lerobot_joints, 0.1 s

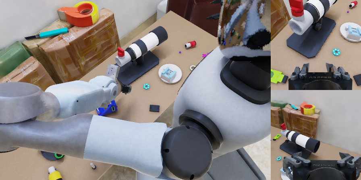R joints -132 50 110 123 54 -33 -50, 304 -436 774, 75 34 -57, 42 -91 1, 103. L joints 134 54 -68 -115 -93 9 -9, 397 5 544, 23 -53 -81, -90 -43 3, 48. Camera -15 357 1415, 36 -37 -86, -72 -70 0
{"right_j1.pos": -131.9, "right_j2.pos": 50.1, "right_j3.pos": 110.4, "right_j4.pos": 123.1, "right_j5.pos": 53.6, "right_j6.pos": -32.6, "right_j7.pos": -50.0, "right_grip.pos": 100, "left_j1.pos": 133.9, "left_j2.pos": 54.1, "left_j3.pos": -68.1, "left_j4.pos": -115.4, "left_j5.pos": -93.4, "left_j6.pos": 9.3, "left_j7.pos": -9.0, "left_grip.pos": 46}

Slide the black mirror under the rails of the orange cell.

{"right_j1.pos": -131.9, "right_j2.pos": 50.1, "right_j3.pos": 110.4, "right_j4.pos": 123.1, "right_j5.pos": 53.6, "right_j6.pos": -32.6, "right_j7.pos": -50.0, "right_grip.pos": 100, "left_j1.pos": 132.9, "left_j2.pos": 54.9, "left_j3.pos": -66.6, "left_j4.pos": -114.4, "left_j5.pos": -88.3, "left_j6.pos": 9.1, "left_j7.pos": -3.8, "left_grip.pos": 47}
